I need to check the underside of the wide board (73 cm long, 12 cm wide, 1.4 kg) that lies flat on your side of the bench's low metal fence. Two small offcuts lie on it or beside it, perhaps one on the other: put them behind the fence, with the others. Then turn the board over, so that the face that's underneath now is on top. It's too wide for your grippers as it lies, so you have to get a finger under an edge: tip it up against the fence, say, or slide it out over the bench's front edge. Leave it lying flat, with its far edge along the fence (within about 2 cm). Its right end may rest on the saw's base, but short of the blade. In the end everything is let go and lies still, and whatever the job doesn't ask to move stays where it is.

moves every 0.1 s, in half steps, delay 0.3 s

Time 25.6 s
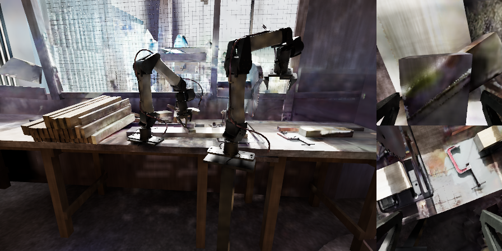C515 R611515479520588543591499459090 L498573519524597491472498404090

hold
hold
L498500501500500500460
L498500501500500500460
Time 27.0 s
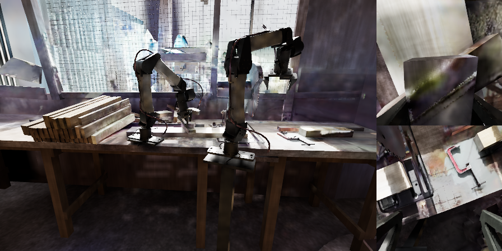C515 R611515479520588543591499459090 L498573519525597492472499404057

L527466582504440499490
L523484588500438500490
L523494590501438502490
L527492594504438499490
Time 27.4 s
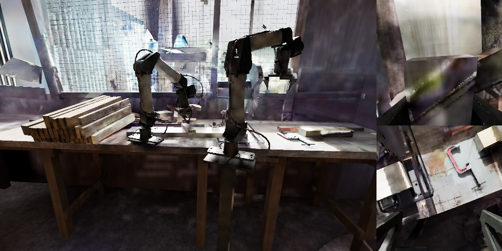C515 R611515479520588543591499459090 L501568524526597496490499400057

L533486599507438497490
L535486602509438495490
L533486603507438497490
L531488604507438497490
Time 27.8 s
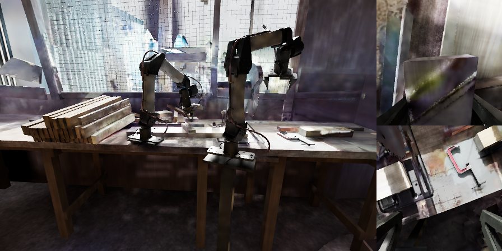C515 R611515479520588543591499459090 L504569536523597501519497402057

L530488602507436497490
L527490599507436497490
L524490598506436498490
L522490598506436498490
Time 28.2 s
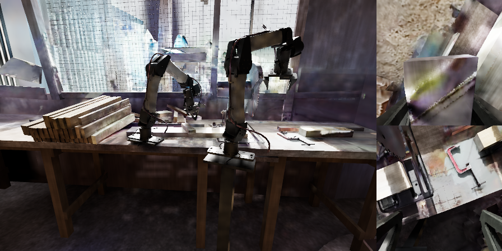C515 R611515479520588543591499459090 L509569549521597508546498411057

L520490597506436500490
L518492594504436500490
L515498591504436500490
L513502589503436503490
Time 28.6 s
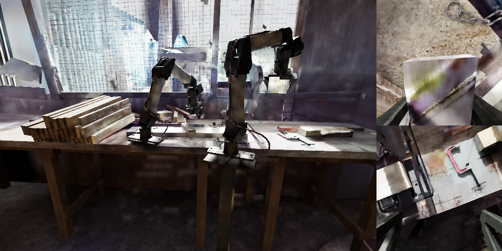C515 R611515479520588543591499459090 L514570562519597515569498428057

L506526579503436503490
L502542568503440503490
L494538545501454504490
L492536531503466503490
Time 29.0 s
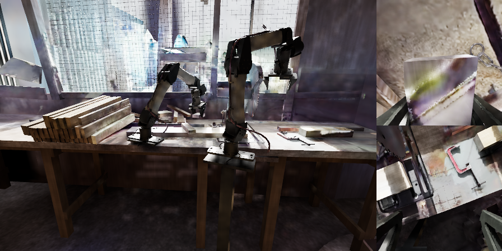C515 R611515479520588543591499459090 L519571575514597520587498450057

L493528526507474502490
L497524525508480499490
L496530523509482501490
L494534519507486502490
